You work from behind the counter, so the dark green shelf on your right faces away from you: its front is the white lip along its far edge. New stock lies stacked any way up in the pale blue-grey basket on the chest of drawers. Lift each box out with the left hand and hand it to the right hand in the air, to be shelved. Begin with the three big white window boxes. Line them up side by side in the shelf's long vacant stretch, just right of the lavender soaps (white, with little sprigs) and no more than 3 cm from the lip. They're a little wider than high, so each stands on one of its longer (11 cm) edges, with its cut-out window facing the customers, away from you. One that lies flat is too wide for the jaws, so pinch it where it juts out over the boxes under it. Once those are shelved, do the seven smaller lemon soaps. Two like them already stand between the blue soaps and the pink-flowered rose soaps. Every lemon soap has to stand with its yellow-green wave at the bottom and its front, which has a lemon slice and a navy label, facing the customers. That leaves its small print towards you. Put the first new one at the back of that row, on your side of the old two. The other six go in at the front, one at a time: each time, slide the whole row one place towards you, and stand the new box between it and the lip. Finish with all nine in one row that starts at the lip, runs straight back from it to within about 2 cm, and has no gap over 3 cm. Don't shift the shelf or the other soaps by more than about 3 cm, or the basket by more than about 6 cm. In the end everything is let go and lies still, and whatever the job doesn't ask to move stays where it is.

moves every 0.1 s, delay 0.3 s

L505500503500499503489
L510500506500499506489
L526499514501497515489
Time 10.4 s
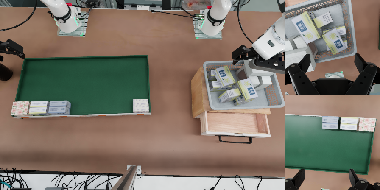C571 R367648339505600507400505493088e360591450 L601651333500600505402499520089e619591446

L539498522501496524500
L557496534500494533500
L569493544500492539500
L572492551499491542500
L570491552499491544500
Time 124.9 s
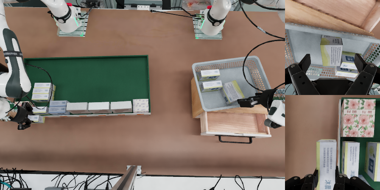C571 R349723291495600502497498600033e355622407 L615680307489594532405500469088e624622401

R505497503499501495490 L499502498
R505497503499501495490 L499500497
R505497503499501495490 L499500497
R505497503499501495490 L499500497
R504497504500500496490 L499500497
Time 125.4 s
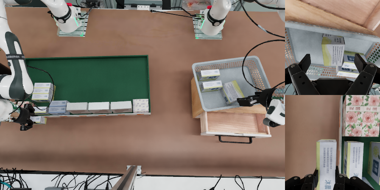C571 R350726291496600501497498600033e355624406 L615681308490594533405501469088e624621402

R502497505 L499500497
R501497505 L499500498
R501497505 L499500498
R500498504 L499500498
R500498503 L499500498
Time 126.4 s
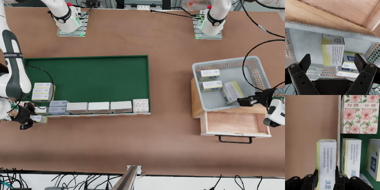C571 R351725292500600501497499600033e355622407 L615681308490594533405500469088e625621402

R501501498
R501501498
R501501498
R501501498 L500498502
R501501498 L500498502
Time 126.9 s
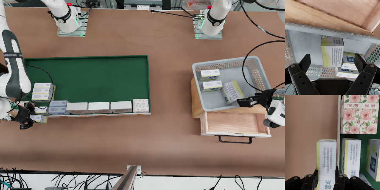C571 R351725292500600501497499600033e355622407 L615681307489594532405500469088e625622401

R500501498 L500499502
R500501498 L500499502
R499501498
R499501498
R499501498
R500501498
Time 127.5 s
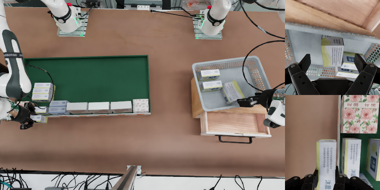C571 R351725292500600501497499600033e355622407 L615681307489594533405500469088e625622401

hold
hold
hold
hold
hold
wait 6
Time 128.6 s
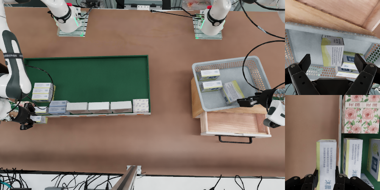C571 R351726291500600501497499600033e355623406 L615681307489594533405500469088e625622401

R499500504 L499502501
R499501506 L499505502
R499503513 L498514505
R499504520 L497523508
R498504529 L496532511
R498502537 L495535516500501500500
R498497545 L496533519
R497494550 L496529520
R497492552 L497522519
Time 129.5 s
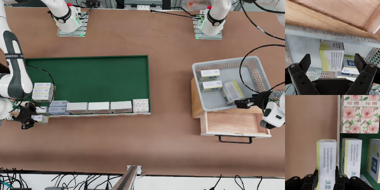C571 R351728293500600501497499600033e355622407 L614687307489594533405500469088e625621401

R497492554 L497517518
R497494553 L498510515
R497495552 L499506512
R497496545 L499503510
R497496538 L499502508
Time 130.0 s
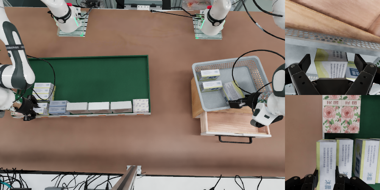C571 R351728304500600501497499600033e355613414 L613697311490593534405501469088e624618404

R498496530 L500501507
R498497524 L500501507
R498497517 L500501506
R498497512 L500501507
R498497505 L499502508
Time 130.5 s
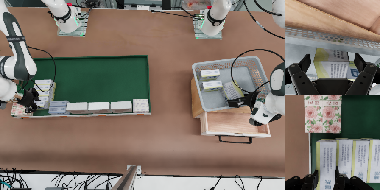C571 R351727313499600501497499600033e355608420 L613698312490594534405501469088e624616406

R499497498 L499503506
R499497490 L499504504
R499498484 L499503501
R499503482 L499502499
R500508483 L499501498
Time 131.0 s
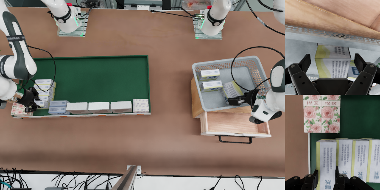C571 R351727313499600501497499600033e355607421 L613698314490594533405500470088e624614408

R500515488 L500500497
R500520494 L500500497
R500520498 L500500497
R500519500 L500500497
R500513499 L500500497
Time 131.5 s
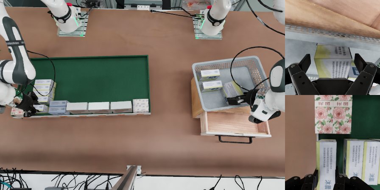C571 R350729307500600500497500600033e355611417 L613699314490594533405500470088e624613408

R500509499 L500500497
R500504499 L500500497
L500500497
L500500497
L500500498
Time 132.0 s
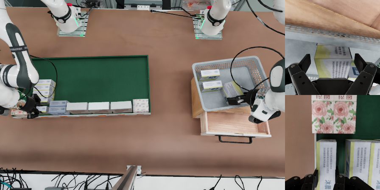C571 R350735307500600502497498600033e355614414 L613699314490594533405500470088e624613408

hold
hold
L500502499
R500500502
R499500502
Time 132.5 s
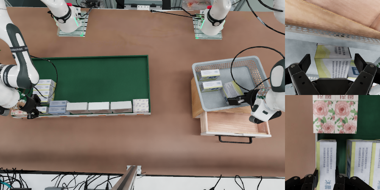C571 R351735307500600501497499600033e355614414 L613698314490594532405500469088e624613408

R500500502
R500500502
R500500502 L499499501
R500500502 L499498502
R500500502 L499499502
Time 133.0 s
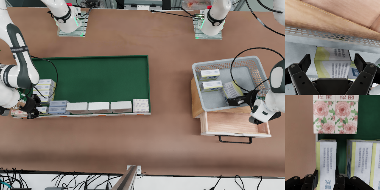C571 R350735306500600501497499600033e356614414 L613699313489594533405500469088e624614407

R500500502
R500500502
R500500502
R500500502
R500500502
R500500502
R500500502
R500500502
R500500502
R500500502
R500500502
R500500502
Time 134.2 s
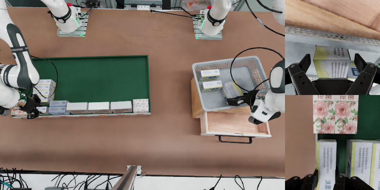C571 R350735307500600501497499600033e356614414 L613699313489594533405500470088e624614407

R500487500500500499540 L501499501500500500460
R500474498500500499540 L501499501500500500460
R505457496501501498540 L500499501500500500460
R509443494501502498539 L500498501500500500460
R520439493503505495525 L500498501500500500460
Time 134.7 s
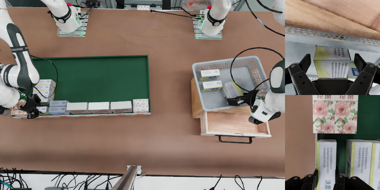C571 R351734307500600501497499600037e356613414 L613699313489594533405500470080e624614407

R531441492504508493512 L500498501500500500460
R544450494506511490500 L500492501500500500460
R553458495507514488500 L500487501
R559464497508516486500 L500471500
R561466497509517486500 L500456499
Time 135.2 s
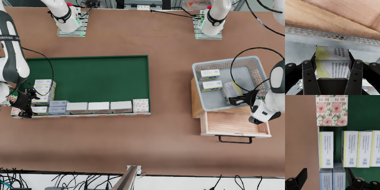C571 R356717307507600503500497600080e356609419 L613699313489594533405500470060e624614407

R561465498510517486500 L493445497498500500490
R560463498510518486500 L485439496497500501490
R560462498510518485500 L466447494494501503490
R560462499510518485500 L451457493492500504490
R560462500510517486500 L431473493490500506490
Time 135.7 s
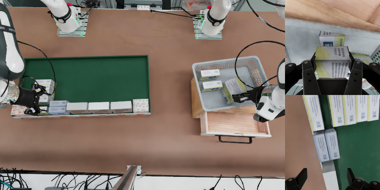C571 R378704309527596509516486598080e358608420 L613688314490594534404500471060e624613408

R560462501510517486500 L418484493488501507490
R561462502510517486500 L409493492486501508490
R561462502510517486500 L406498495486501508490
R560462504511516485500 L406499498486500508490
R560463505511516485500 L408498499486500508490
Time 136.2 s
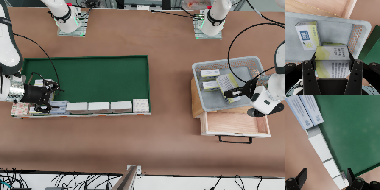C571 R402691310549587511531471591080e360607421 L592674311484596523404490475060e619610412

R559464506511517485500 L409496499486500509490
R559465506511517486500 L410495498486500509490
R559465506510517486500 L410495497485500509490
R560465506510517486500 L409495497485500509490
R559468506510517487500 L408495496486500510490
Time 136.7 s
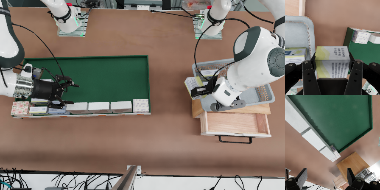C571 R425678311568573509538454580080e362605423 L555673309474596507405476482060e611606417

R557470506510516488500 L408495496486501510490
R553478506509514490500 L408495493486501510490
R549484504508511491500 L406497490486501510490
R544495502506508494500 L410500487486501509490
R540502500505506496500 L413500484487501509490
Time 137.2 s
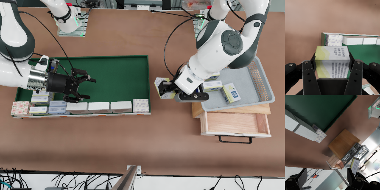C571 R447666313582558502542439567080e366602428 L520671309463593490408463491060e604606419

R537509498504504498500 L426498482488500507490
R536512495503503498500 L436496480489500506490
R534513493503502499500 L454496480492499505490
R531513491503502499500 L467495481494499504490
R527510490503502499500 L481496482495498503490
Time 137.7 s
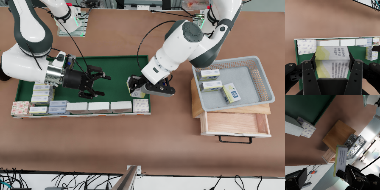C571 R462666316585553498543433561080e369602429 L489671310453586479412452500060e595611418

R524505488502502498500 L490495483496498502490
R519500487502502498500 L494496485497497501490
R516497487502502498500 L495496487497497501490
R513494487502501498500 L495497487498497501490
R512493487502501498500 L495497488498498501490
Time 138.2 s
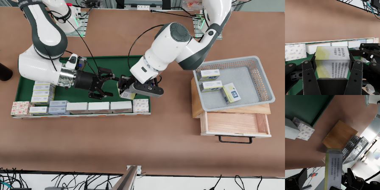C571 R470672317585553498544433560080e372603427 L479671308450583475414449504060e590615415

R512493487502501497500 L494498490
R512493487502501498500 L494499493
R511494487502501498500 L495500496
R511494488502501498500 L497500499
R510494488
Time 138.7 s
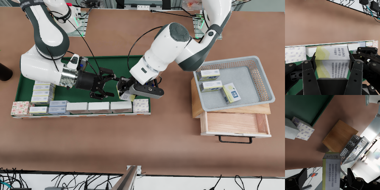C571 R471673317585553498544433560080e372604427 L479670305451583473414449503060e590617414

R508494490 L501499502
R504493493 L502498502
R501494496 L502499502
R499496500 L502499502
R498498503 L503499502
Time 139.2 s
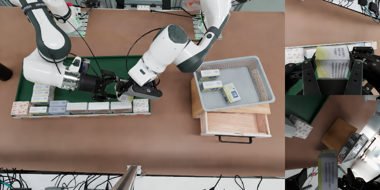C571 R474673314586552498543431558080e373606424 L478670304450582473414448503060e589618413

R498500504 L503499502
R498501504 L503499501
R497501504 L503499501
R497501504 L503499501
R497501504 L503499502
R497501503 L502500502
R497501503 L502500502
R497500503 L502500502
R498500503 L502501502
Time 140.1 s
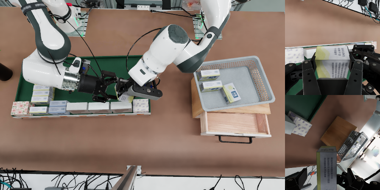C571 R474671313586551498543431559080e373606424 L478670304450582473414448503060e589618413

R498500502 L502501502
R498501502 L501501503
R498501502 L501502503
R498501501 L501502503
L502501502
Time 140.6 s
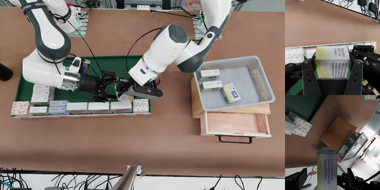C571 R474671313586552498543431559080e373606424 L478669304450582473414448503060e589618413

hold
hold
hold
hold
hold
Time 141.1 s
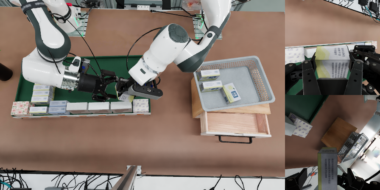C571 R473671314585552498543431559080e373606424 L478670305450582473414449503060e589618414

hold
R502499500500500499460
R502498501500499498460
R503498501500499498460
R503498501500499498460
R503498501500499498460
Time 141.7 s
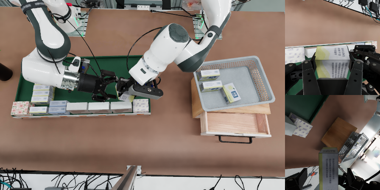C571 R473671314585552498543431558071e373606424 L478670305450582473414449503060e589617414

R502499499500500499460
R502499498499500499466 L498499499
R502499498499500499466 L498499499
R502499498499500499466 L498499499
R502499498 L498499499
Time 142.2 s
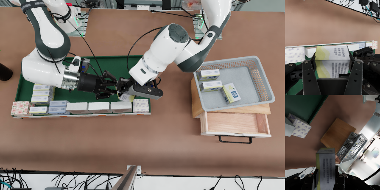C571 R474671314586552499542431559033e373606424 L479670305450582473414449503060e589617414

R502499498 L498499499
R502499498 L498499499
R502499498 L498499499
R502499498 L499499499
R502499498 L499499499
R502499498
R502500498
R502500498
R502500499
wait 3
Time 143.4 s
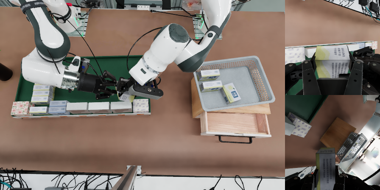C571 R474671314586551498542431559033e373606424 L479670305450582473414449503060e589617414

L498500500
L498500500
L498500500
L498500500
L498500500
L498500500
L498500500
L498500501500500500528
L498500501500500500528
L500496502500500500528
L503492503500500500522
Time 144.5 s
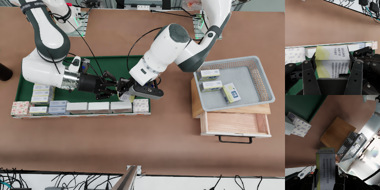C571 R474671314586551498542431559033e373606424 L479670305450582473414449503060e589617414

R491500497500499501490 L514483506500499500510
R484501496499498503490 L524475509
R466507493497494507490 L539469514501499498500
R450512492495490511490 L554468518503498497500
R430518490492485516490 L572482520505498494500
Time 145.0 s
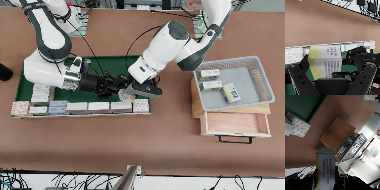C571 R475671314586551498542431559033e373606424 L477667305449581472415448504088e590616415

R416522487491482519490 L585498520506497492500
R409524486490480521490 L596516519508496490500
R408525485490479522490 L602529518509495489500
R409526485490479522490 L606536517509494488500
R410526485490479523490 L607537517509493488500
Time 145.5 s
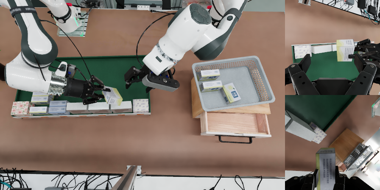C571 R455677310578562504543442569033e369607422 L493655307452583473413450501088e597608420

R410526485490480523490 L607536518509493488500
R408525485491480523490 L606534519509493489500
R407525486491480523490 L605533519509494489500
R405524486491480524490 L604532520509494489500
R404524486491480524490 L603532520509494489500
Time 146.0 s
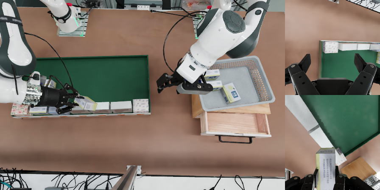C571 R423686304558581510537463585033e365612416 L526664307465591479408463491088e606601427

R403523487492480524490 L603532520509493489500
R403522488492480524490 L603531519508493488500
R402521488492480524490 L604531519508493488500
R406523488492482523490 L605531519508494487500
R411525488492483522490 L605530519508494487500
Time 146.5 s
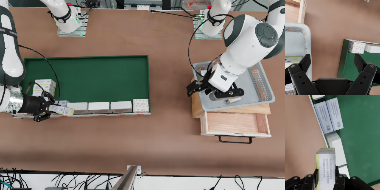C571 R391696298533594509522483596033e362616412 L559674308477596487405475481088e613598430

R421531491494486519490 L598528519508495487500
R429537495496488517490 L591527519507495488500
R442541500498491513490 L577524518506496490500
R451542502499493511490 L566522516506496491500
R462537505500495509490 L551518515505497493500
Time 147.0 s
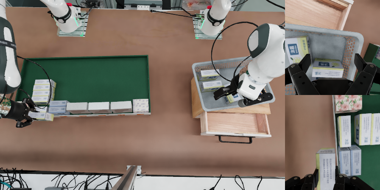C571 R362707292510599502505497600033e360619409 L592683309490599494404489473088e618597430

R470532506500496507490 L539516513504498494500
R476520508501497506490 L528513511503499495500
R479511508501498506490 L521512511502500495500
R481502509501498505490 L518511510502500496500
R483496508501498505490 L517511510502500496500
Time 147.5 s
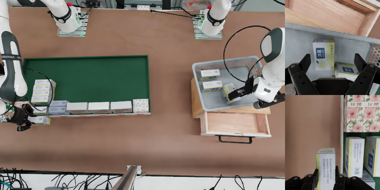C571 R351724290504600500499500600033e358624406 L609687311496600498405496469088e620597430

R483494509501498505490 L517510510502500497500
R483494509501499505490 L517510510502500497500
R483494509501499505490 L514509509502500497500
R483494509501499505490 L511506507
R486494509501499505490 L505502504
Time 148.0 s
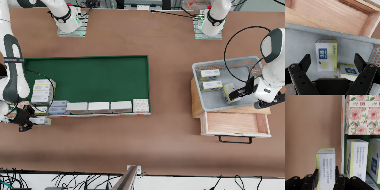C571 R350727289504600500499500600033e358625405 L611688311498600499405498469088e620598430

R491494508501499503490 L501499502
R497494507 L499497501
R501496505 L499497501
R502498504 L499497501
R502500502 L499497501
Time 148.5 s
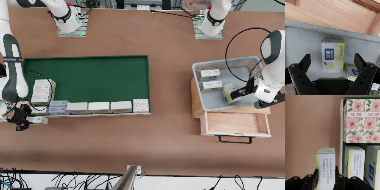C571 R346727291500600500498500600033e358624405 L614690313500600501405501469088e621597430

L499497501
L499498501
R499501498
R499501498
R499501498
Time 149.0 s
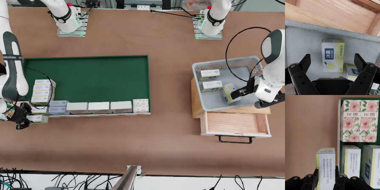C571 R346725292499600501497499600033e358623406 L614689313500600501405501469088e621597430

R500501498
R500501498
R500501498
R500501498
R500501498
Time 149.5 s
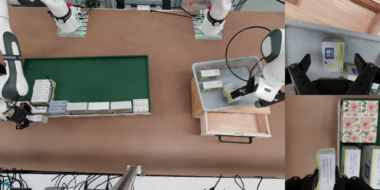C571 R346726292499600501497499600033e358623406 L614689313501600500405501469088e621597431

R500501498
R500501498
R500501498
R500501500 L500503499
R500502502 L500506499
R499503509 L500516499
R498504516500500501490 L500524499
R498504526 L500533499
R498501534 L500538498
R499496542 L500539496
R500493547 L500539495
R500491549 L500533494
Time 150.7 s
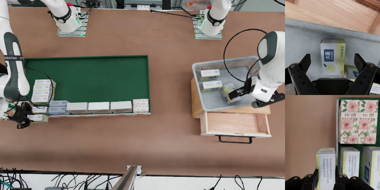C571 R345728294499600501498499600033e358622407 L614695314500600500405500469088e621597430

R500492551 L500527494
R500493550 L501519494
R500494549 L501513494
R500495543 L501509494
R500496537 L501507494
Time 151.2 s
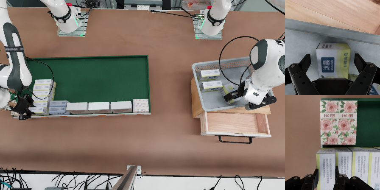C571 R345728305498600501498499600033e359613414 L614705314500600500405500470088e621598428

R501496528 L501507494
R501496521 L501507494
R501497514 L501507494
R501497509 L501505495
R501497502 L501502495
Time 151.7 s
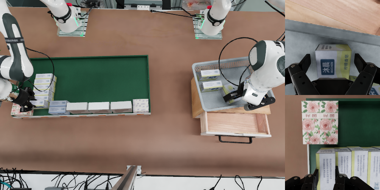C571 R344727314499600501498499600033e359607421 L614707314500600500405500470088e621599427

R501497495 L501499495
R501497488 L501497496
R501497481 L500497498
R501501479
R501505478 L500500502
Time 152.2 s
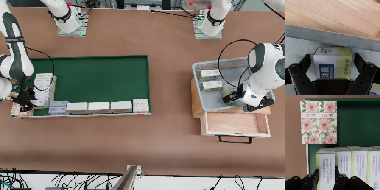C571 R345727314499600500498500600033e359607421 L614709313500600500405500470088e621600426

R501512483 L500500503
R501517488 L500500503
R501519493 L500500502
R502518495
R502513495
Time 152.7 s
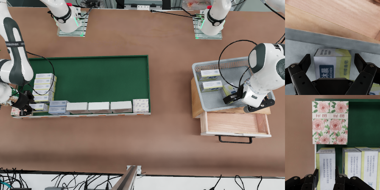C571 R345728309497600500497500600033e359610417 L614708313500600500405500469088e621600425

R502508495
R503503495
R503500495
R503499495
R503499495
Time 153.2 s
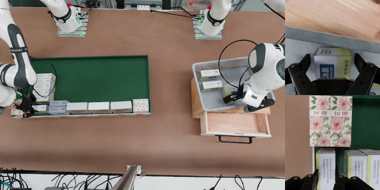C571 R344734309497600502497498600033e360613414 L614708313500600500405501469088e621600425

R503500496
R503501497
R502501498
hold
hold
hold
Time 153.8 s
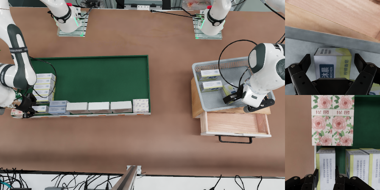C571 R345734307498600501497499600033e360613414 L614708313501600500405501469088e621600425

hold
hold
R499487499500500501540 L500500500500501500460
R500474497500500501540 L500499500500501500460
R505458497499499501540 L499499500500501500460
R511445501500498501539 L499499500500501500460
